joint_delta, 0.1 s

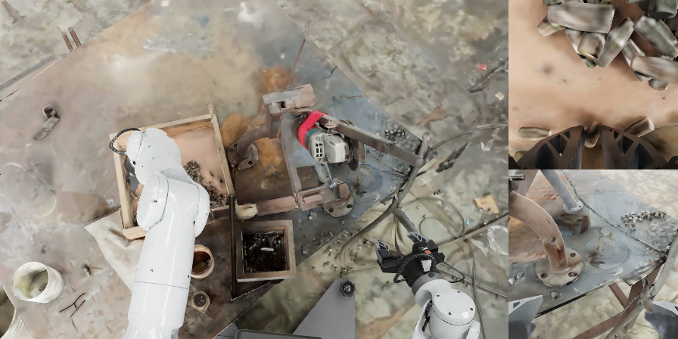R joints -119 -80 125 -135 -1 49 49, 350 -297 166, 77 25 -59, 28 -96 -4, 79. L joints -4 -91 120 -56 -94 -3 -32, 505 436 26, 7 43 -90, -100 -1 -8, 10. Camera 64 46 1267, 37 2 -93, 11 -99 2

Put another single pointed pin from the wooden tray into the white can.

L440467500431499497504493
